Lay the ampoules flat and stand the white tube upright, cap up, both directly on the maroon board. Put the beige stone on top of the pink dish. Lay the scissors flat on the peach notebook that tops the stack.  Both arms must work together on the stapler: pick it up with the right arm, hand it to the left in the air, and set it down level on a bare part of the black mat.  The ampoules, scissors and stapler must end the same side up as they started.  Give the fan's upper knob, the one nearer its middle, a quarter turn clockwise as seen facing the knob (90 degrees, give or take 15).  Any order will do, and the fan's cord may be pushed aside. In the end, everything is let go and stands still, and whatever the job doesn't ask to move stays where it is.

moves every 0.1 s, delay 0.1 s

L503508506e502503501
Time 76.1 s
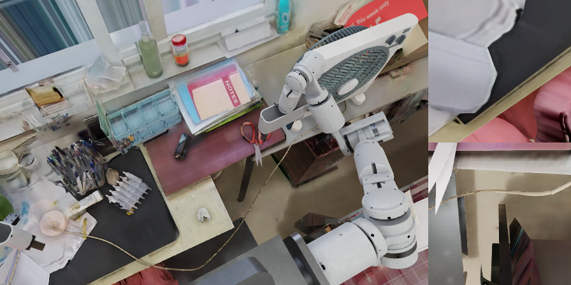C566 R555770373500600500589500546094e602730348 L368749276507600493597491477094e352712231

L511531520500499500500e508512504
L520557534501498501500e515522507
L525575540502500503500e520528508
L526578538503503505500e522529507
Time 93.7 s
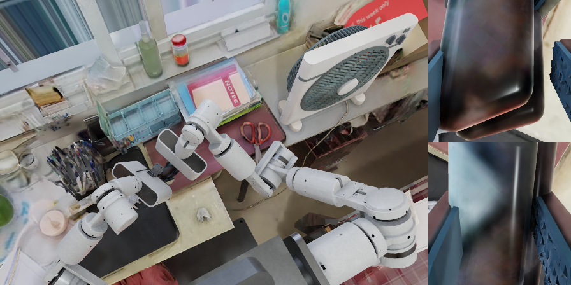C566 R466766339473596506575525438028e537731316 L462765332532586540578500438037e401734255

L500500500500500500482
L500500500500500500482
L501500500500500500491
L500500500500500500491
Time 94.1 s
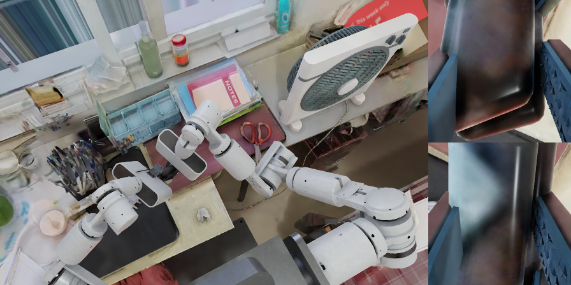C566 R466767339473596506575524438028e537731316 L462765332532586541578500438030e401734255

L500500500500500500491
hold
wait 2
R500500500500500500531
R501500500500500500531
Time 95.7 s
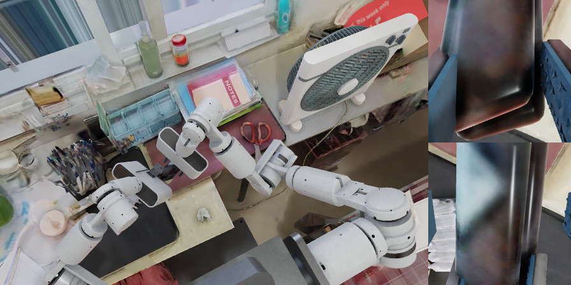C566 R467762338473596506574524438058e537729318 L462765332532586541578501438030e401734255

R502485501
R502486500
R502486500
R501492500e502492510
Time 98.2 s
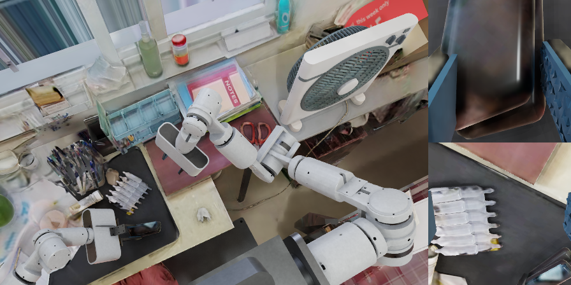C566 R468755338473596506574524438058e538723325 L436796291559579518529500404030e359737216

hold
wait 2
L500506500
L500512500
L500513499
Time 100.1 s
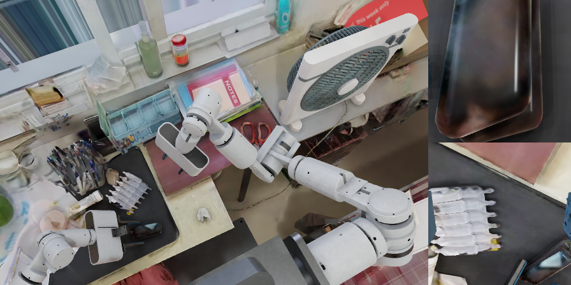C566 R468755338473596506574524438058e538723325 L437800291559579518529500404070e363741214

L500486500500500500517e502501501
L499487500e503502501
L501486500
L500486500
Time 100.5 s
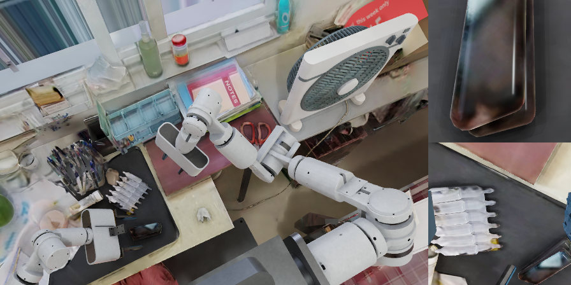C566 R468755338473596506574524438058e538723325 L436794291559579518529500404093e363741214

L500492500
L500498501
hold
hold
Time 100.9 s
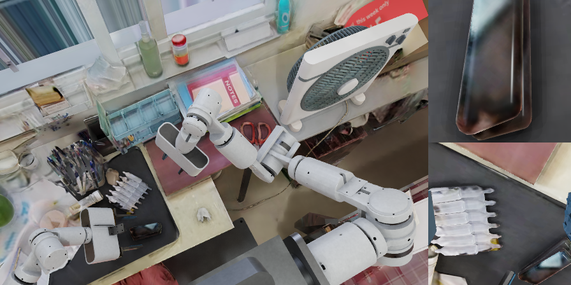C566 R468755338473596506574524438058e538723325 L437791291559579518529500404093e363740215

hold
R502503504501498499500e503500504
R510511515504493498500e513502514
R521522529507486496500e527505526
R534532540508481493500e541504536
R548539548508478491500e554501543
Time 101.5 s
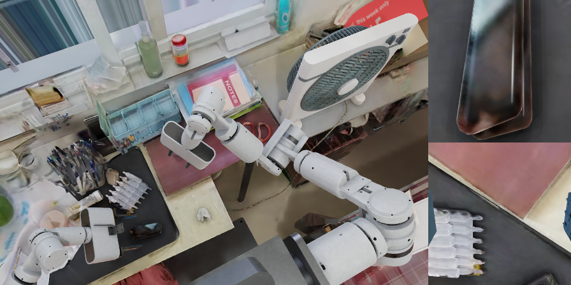C566 R474761347477597508584525452058e547724332 L437791291559579518529500404093e363740215

R562542551506477490500e564497544
R574542549503478488500e570492539
R584540545501479488500e575486534
R586534536498482490500e575483526
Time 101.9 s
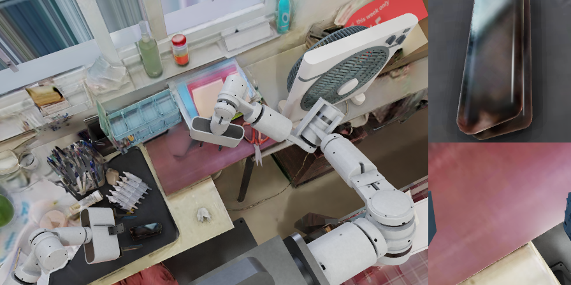C566 R502779366489599509598512487058e574722348 L437791291559579518529500404093e363740215

R584527527495487492500e569481518
R576520520495491494500e560481511
R558513513496494496500e545485505
R535507507497497498500e526491502
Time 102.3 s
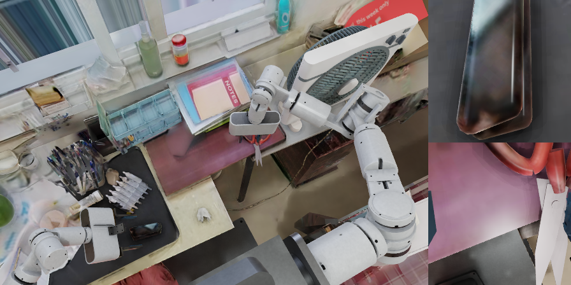C566 R536790376499600502600501506058e600715355 L437791291559579518529500404093e363740215

R513502503e509496501
R502500501
hold
hold
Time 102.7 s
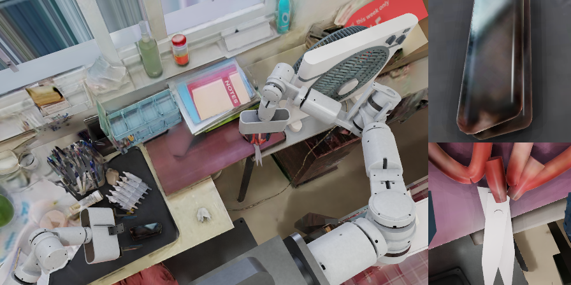C566 R543791377500600500600500508058e606713355 L437791291559579518529500404093e363740215

hold
R500505497500500500491
R499511494500501500491
R499512494500501500483
R500512494500500500486
R500513494500500500494
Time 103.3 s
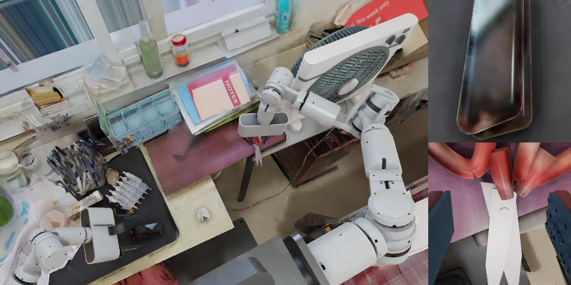C566 R542795375499600499600501507039e606715354 L437791291559579518529500404093e363740215

R500513494
R500511494
R500510495
R500510497
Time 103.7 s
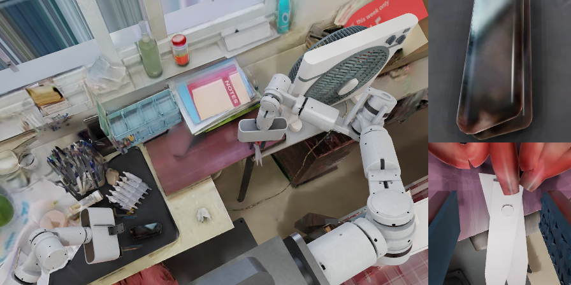C566 R542800373499600499600501507036e607717353 L437791291559579518529500404093e363740215

R500508497
R500507498
R500504499500500500491
R500501500500500500491
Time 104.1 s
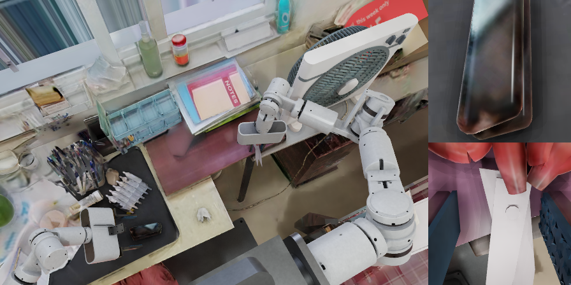C566 R542803372499600500600501507034e607719352 L437791291559579518529500404093e363740215

R500500500500500500482
R500499499500500500482
R500498500500500500486
R501498500500500500487
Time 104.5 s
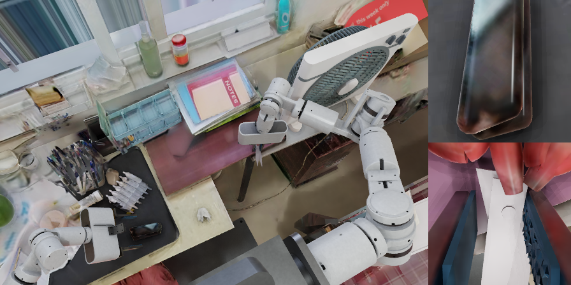C566 R542803371500600500600500507020e607719352 L437791291559579518529500404093e363740215

R501499500501500500491
R501500500500500500491
R500494500500500500491
R500488500
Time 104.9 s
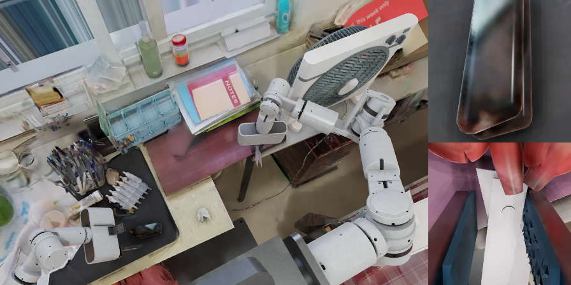C566 R542802371500600500600500508020e607718353 L437791291559579518529500404093e363740215

R500486500
R500485501
R500485501
R500486500
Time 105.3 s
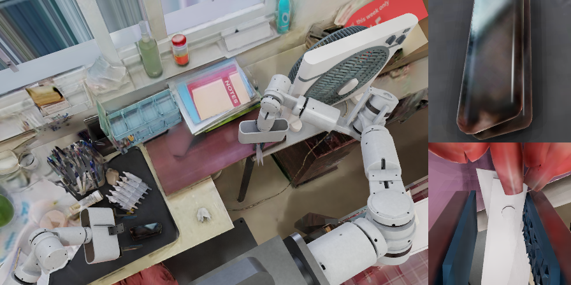C566 R543796371500600500600500508020e608716354 L437791291559579518529500404093e363740215

R500489500
R500495500
hold
hold
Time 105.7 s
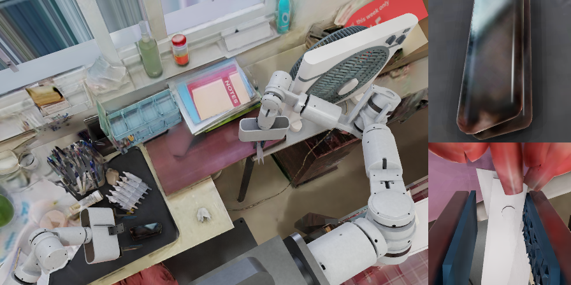C566 R542793371500600500600500508020e607714355 L437791291559579518529500404093e363740215

hold
R491490503499504499490e489495504
R473466506497511498490e465483510
R460446504497515497490e449472512
R469453500498511497490e458475508
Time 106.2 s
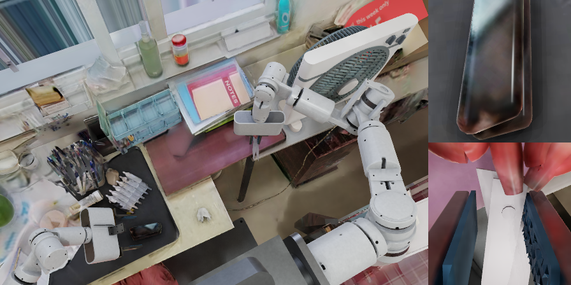C566 R536784372503600497600497496020e600711357 L437791291559579518529500404093e363740215

R485479499499504499490e481488503
R496496500
hold
hold
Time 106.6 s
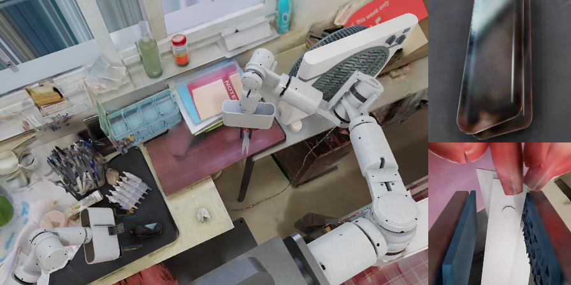C566 R529774373503600495599496489020e590705359 L437791291559579518529500404093e363740215

hold
R493500508502504502490e497499500
R474500529506515506490e489497500
R456498552510527510490e478493499
R450495567512533513490e473491499
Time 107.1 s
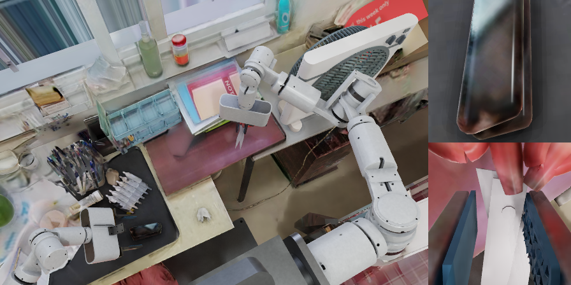C566 R523775382498600501596503472020e587704359 L437791291559579518529500404093e363740215

R455493568512532513490e472490498
R466492559510528511490e475491497
R480493538507517507490e484494498
R494498514503506502490e495498499
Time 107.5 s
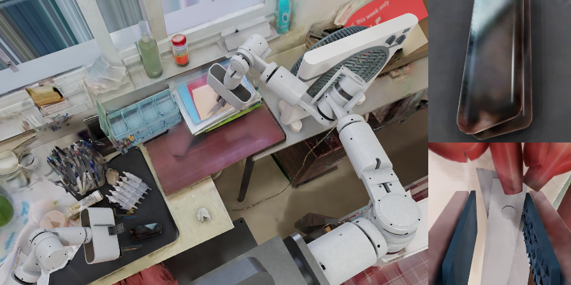C566 R507773408486597521573524436020e577701358 L437791291559579518529500404093e363740215

R498499502
hold
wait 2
R500506502498500499490
R500512503496501498490
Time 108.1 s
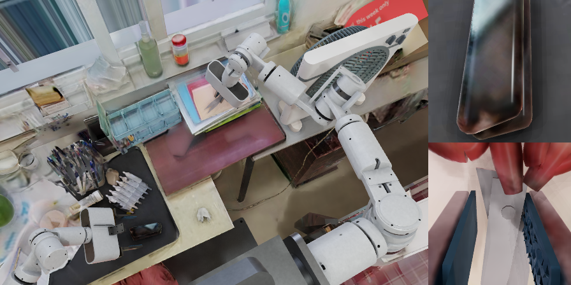C566 R506773411486596523571526434020e575700358 L437791291559579518529500404093e363740215

R498512502496501498490
R497510502496501498490
R498505501
R499504500
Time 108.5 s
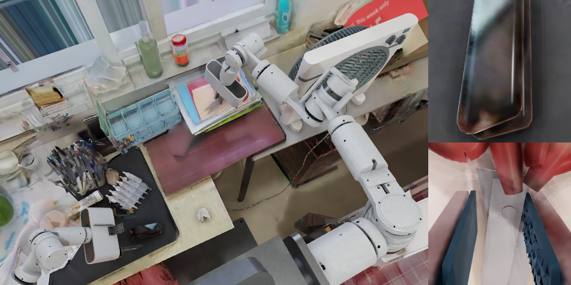C566 R506777412489598517570520432020e568698356 L437791291559579518529500404093e363740215

R500506500
R500504500500500500521
R500501500500500500521
R500500500500500500514
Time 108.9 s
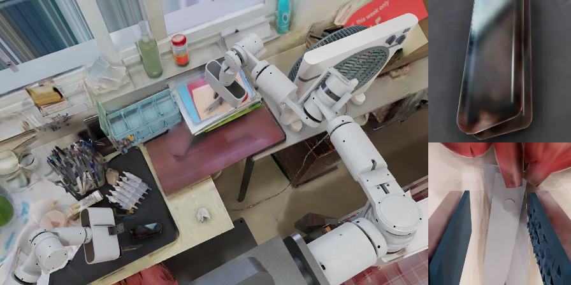C566 R505778412489598518570520432032e568699356 L437791291559579518529500404093e363740215

hold
hold
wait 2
R500494499
R500488499
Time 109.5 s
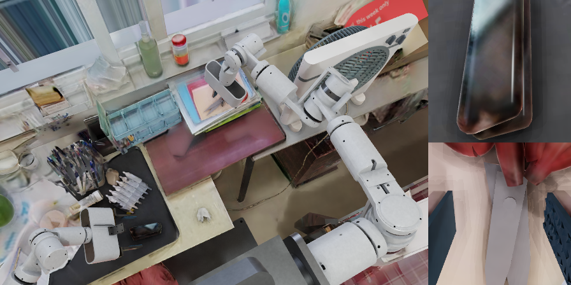C566 R505778412489598517570520432040e568698356 L437791291559579518529500404093e363740215

R501487499
R501486499
R501486499
R501489499
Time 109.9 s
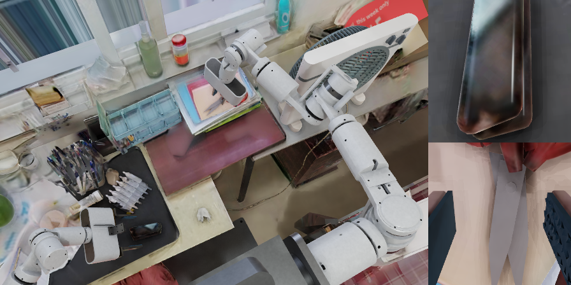C566 R505773411489598517571520432040e568697357 L437791291559579518529500404093e363740215

R500494500
hold
hold
hold
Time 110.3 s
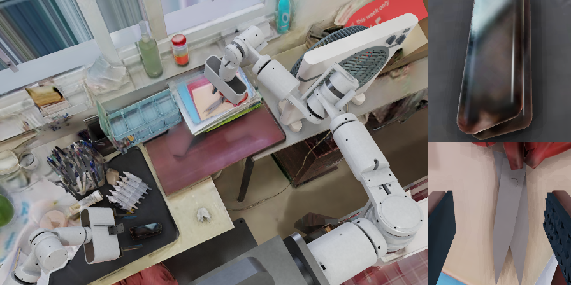C566 R505770411489598518570520432040e569695357 L437791291559579518529500404093e363740215

hold
R501498500500498500500e503500501
R504492502501494499500e506497503
R509484506503489498500e508492504
R513477508503483496500e511487505
R516472509503480495500e512484506
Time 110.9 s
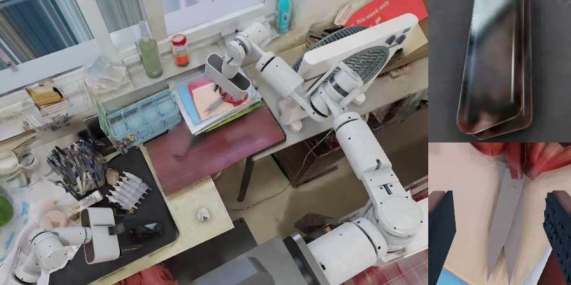C566 R508765412489598518580520443040e572693358 L437791291559579518529500404093e363740215

R518468508504478495500e515482506
R520467508504476494500e518481506
R521468507504476494500e517481505
R520470505504477494500e517483504
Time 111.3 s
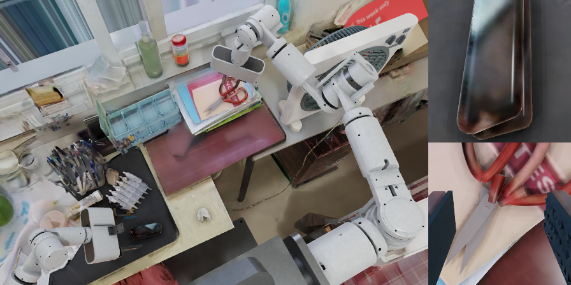C566 R516752415491598520596514476040e577685360 L437791291559579518529500404093e363740215

R521472504503479494500e516484503
R517477502502483495500e513487502
R513483501502488497500e511490501
R507490500501493498500e507494501
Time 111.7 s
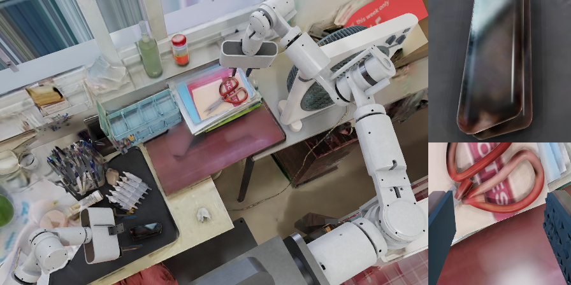C566 R524741417493597522600506505040e583679362 L437791291559579518529500404093e363740215

R503496500500497499500e502497500
hold
hold
hold
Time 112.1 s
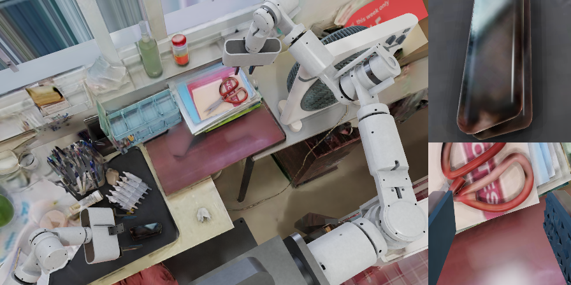C566 R525740417493597522599505509040e585678362 L437791291559579518529500404093e363740215

hold
R502498502e503499500
R509492509502499501500e510496501
R518484518505497502500e520491502
R529475527507496502500e530486501
R538467531508495502500e536482499
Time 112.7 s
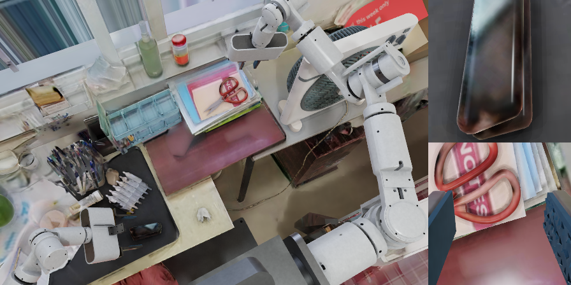C566 R531735422491596526599506513040e591675362 L437791291559579518529500404093e363740215

R547460534510494503500e546480497
R555456534511493503500e553480492
R564453532512493503500e559480487
R573451528514493504500e566482480
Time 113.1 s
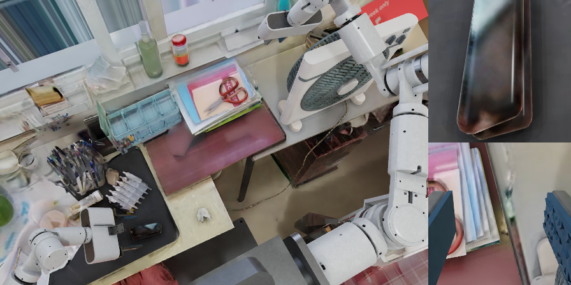C566 R552717435484591539597506526040e611667359 L437791291559579518529500404093e363740215

R578452522514493504500e570488473
R583455514514493504500e569493466
R585460506515494505500e570501459
R583468498516495506500e566511453
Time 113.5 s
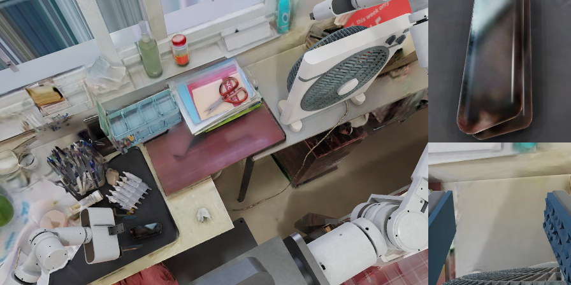C566 R586698443474579555592503538040e639663346 L437791291559579518529500404093e363740215

R580475491516495507500e561520449
R577483484516495507500e555528445
R568492480516496508500e545537445
R561499476516498510500e537546445
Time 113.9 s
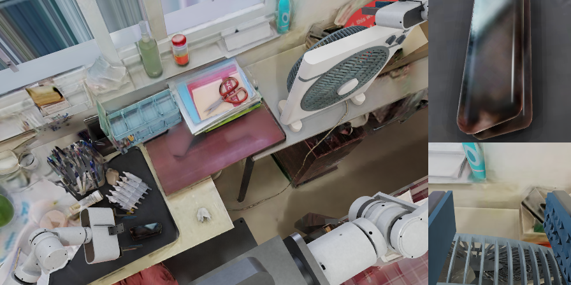C566 R619688437462560570588500547040e663672323 L437791291559579518529500404093e363740215

R552505475516499509500e526549447
R545512475515500510500e517555451
R531513477516500511500e507556457
R524514478515501511500e499556461
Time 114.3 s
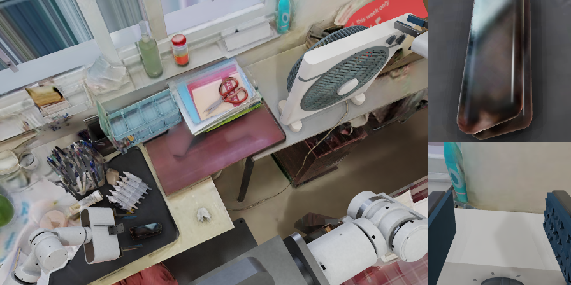C566 R639691426454536581587498550040e673693301 L437791291559579518529500404093e363740215

R518517479513501511500e493553467
R511517483512502510500e488549472
R506516486510502510500e485543477
R503513489509502508500e485537482
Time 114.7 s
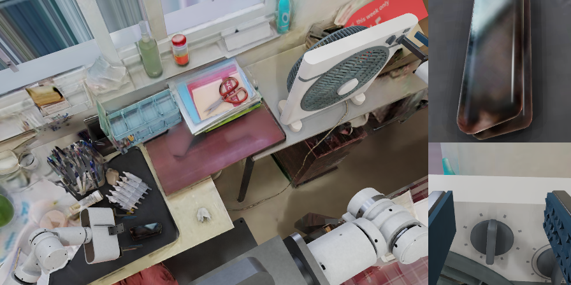C566 R645698418452513587588501548040e670714288 L437791291559579518529500404093e363740215

R501510492507502507500e486529487
R500507494504502505500e489520491
R500505497502501503500e493512495
R499502499e497505498
